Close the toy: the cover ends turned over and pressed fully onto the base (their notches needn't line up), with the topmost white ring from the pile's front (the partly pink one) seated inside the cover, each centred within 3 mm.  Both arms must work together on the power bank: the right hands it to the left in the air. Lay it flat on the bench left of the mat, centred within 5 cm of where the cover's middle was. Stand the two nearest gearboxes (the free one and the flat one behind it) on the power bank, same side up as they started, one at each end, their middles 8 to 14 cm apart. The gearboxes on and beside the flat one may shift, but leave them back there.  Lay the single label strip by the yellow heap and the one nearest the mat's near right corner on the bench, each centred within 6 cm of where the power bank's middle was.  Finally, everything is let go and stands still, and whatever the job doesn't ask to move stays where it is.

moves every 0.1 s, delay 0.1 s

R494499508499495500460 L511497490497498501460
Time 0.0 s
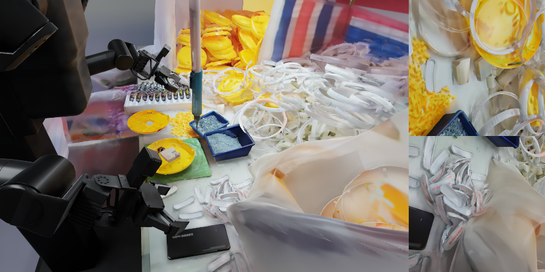C536 R487621345572559537546499411107e366559328 L474621515581559498496502400107e357579474

R488498516499489501460 L521494480495496502460
R485499520498487502461e504481469 L530488473494497501460e521509507
R485499519498487501480e506480466 L531488473494497501460e522508511
R483499521498486501492 L529488475495497502471
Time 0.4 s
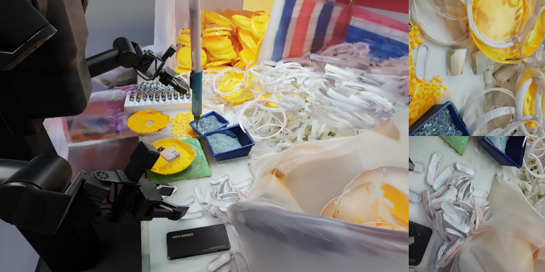C536 R483620351566560545558498418064e367555322 L481620507579562498503494400061e363581473

R483499521498487502500 L530488474494497502482
R485498521498487502500 L531487474493496501495
R485498520499486501500 L532487474494496501500e535508500
R485499520499487501500 L531487474494496501500e534506501
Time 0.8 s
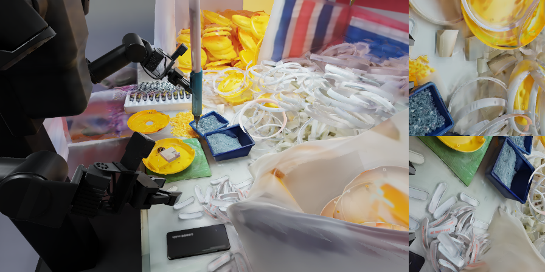C536 R477619359556562555572497431060e369550314 L491617497576565497509486401039e375585472

R484499520498487501500 L529488476495497502500
R484498521498487501500 L530489475494497502500
R485498520498487501500 L531488473493496501500
R485498520499487502500e514494484 L530488474493496501500
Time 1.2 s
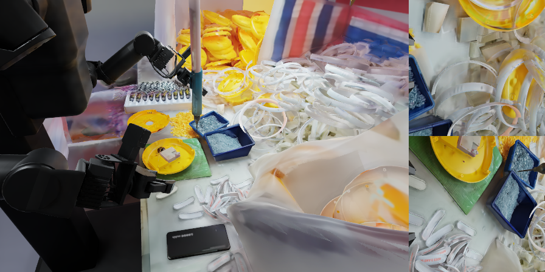C536 R471619367544564563583497445060e372548309 L502613487573568496515478404039e388587470

R484498520499486502500 L528490477494496502500
R484498520498486501500 L528491478494496503500
R485498520498487501500 L529491477494496503500
R485497521499487501500 L529491477494496502500
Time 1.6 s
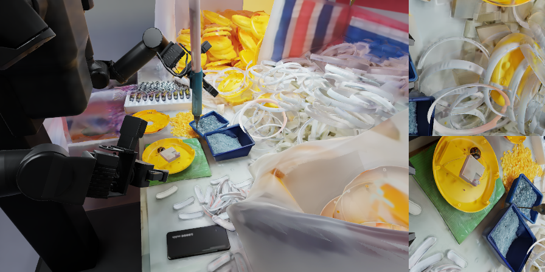C536 R465618375530567568592498461060e378546303 L512610477571570494522470407039e400587472

R486497520499487501500 L528491476494497502500
R486498520498487501500 L528492475494497503500
R488498519498488500500 L526492477494497502500
R490497517499489500500 L522493480495497502500
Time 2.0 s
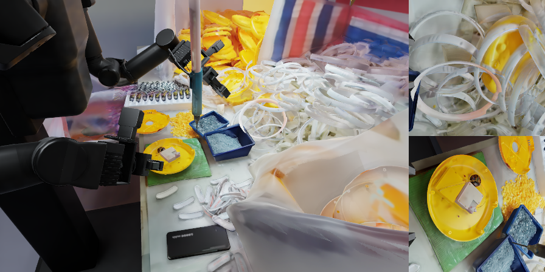C536 R460618382517569571598499478060e384546299 L523607467569572492529463412039e410585474

R491498513500491500500 L517494484497498502500
R495498507500495500500 L511496489
R495498508499495500500 L505498496
R494498509499494500500 Le498498519
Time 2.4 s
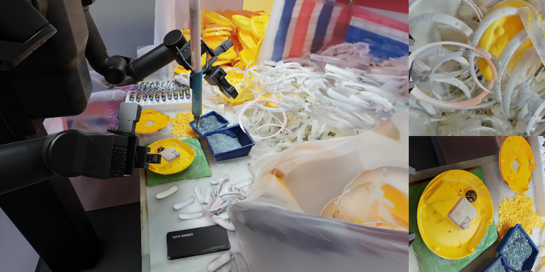C536 R456617387509570571599499488060e389547297 L528605462567573491532461414039e415583475

R494498510500494500500 Le497498524
R495499508499495501500 L500502503
R496499507499496500500
R497498506500496499500 Le498497518
